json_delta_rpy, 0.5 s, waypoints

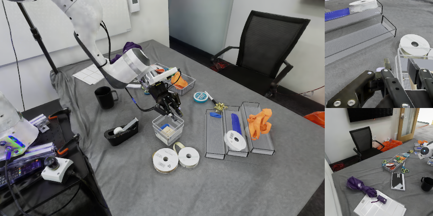R 587 -325 101, 12 -84 -53, -98 -17 5, 32. Camera 266 -730 624, 39 63 -68, 82 -57 -5

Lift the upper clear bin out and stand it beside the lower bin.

{"arm": {"rotation": {"roll": 0.1, "pitch": -0.1, "yaw": 0.0}, "grip": 0.00}}
